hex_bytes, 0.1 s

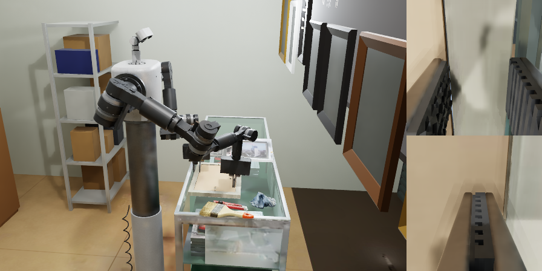R 153 845 1605, -5 100 0, 99 5 -13, 0. L -35 844 1774, 1 100 -2, -99 1 12, 24. Camera 877, 0 34 94, 100 0 0

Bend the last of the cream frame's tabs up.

80380B7F0800800800FFF800800800800800800FFF
